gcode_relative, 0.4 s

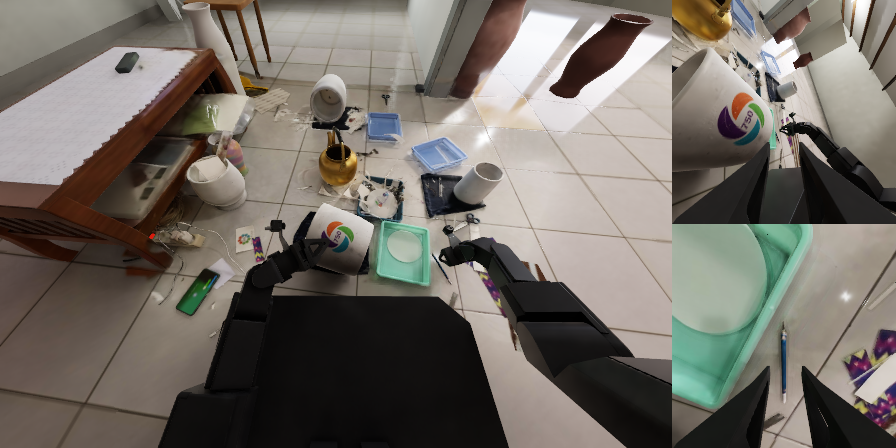R 481 -407 60, 18 7 -98, 32 -95 -1, 35. L 424 62 316, 60 -76 -26, -23 -47 85, 32. Base. Camera 218 27 772, 50 0 -86, 1 -100 0

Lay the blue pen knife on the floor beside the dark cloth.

T1 G91 G1 X0.8 Y-0.3 Z-15.0 A-0.9 B0.9 C0.3 S36.0
T2 G91 G1 X0.0 Y0.0 Z0.0 A0.0 B0.0 C0.0 S33.2
